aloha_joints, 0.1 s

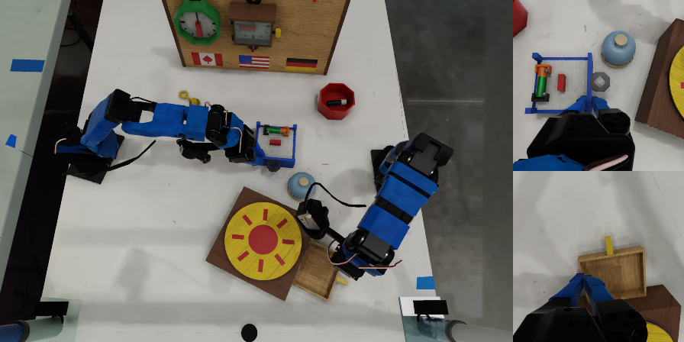R joints -54 16 -12 85 3, -200 -186 61, -1 1 -100, -85 52 1, 0. L joints -13 44 -37 52 -88, -9 -34 37, 0 -51 -86, -100 2 -1, 6. Camera -258 -45 623, 37 2 -93, 7 -100 0
[-0.228, 0.769, -0.642, 0.910, -1.536, 0.05, -0.950, 0.283, -0.203, 1.479, 0.046, 0.00]

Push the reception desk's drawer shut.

[-0.233, 0.772, -0.647, 0.935, -1.549, 0.00, -1.126, 0.493, -0.516, 1.538, 0.029, 0.00]
